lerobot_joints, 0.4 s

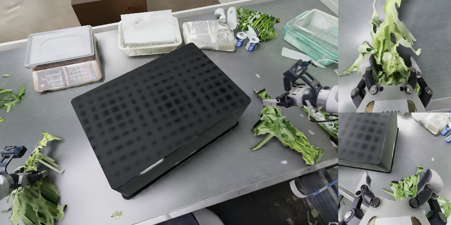R joints -102 -10 131 -101 5 -16 72, 451 -436 248, 72 35 -60, 42 -91 -3, 126. L joints -23 -19 48 -79 -11 -14 -43, 485 500 39, 40 -11 -91, -23 -97 1, 85. Camera 201 31 798, 45 -14 -88, -30 -95 0
{"right_j1.pos": -101.9, "right_j2.pos": -9.5, "right_j3.pos": 131.0, "right_j4.pos": -101.3, "right_j5.pos": 5.1, "right_j6.pos": -16.0, "right_j7.pos": 71.8, "right_grip.pos": 100, "left_j1.pos": -23.1, "left_j2.pos": -19.2, "left_j3.pos": 47.8, "left_j4.pos": -78.6, "left_j5.pos": -10.9, "left_j6.pos": -14.5, "left_j7.pos": -42.9, "left_grip.pos": 67}

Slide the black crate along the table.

{"right_j1.pos": -102.7, "right_j2.pos": -3.0, "right_j3.pos": 127.3, "right_j4.pos": -96.2, "right_j5.pos": 13.9, "right_j6.pos": -18.6, "right_j7.pos": 70.3, "right_grip.pos": 100, "left_j1.pos": -32.3, "left_j2.pos": -13.9, "left_j3.pos": 45.2, "left_j4.pos": -83.5, "left_j5.pos": -12.1, "left_j6.pos": -13.0, "left_j7.pos": -53.2, "left_grip.pos": 85}
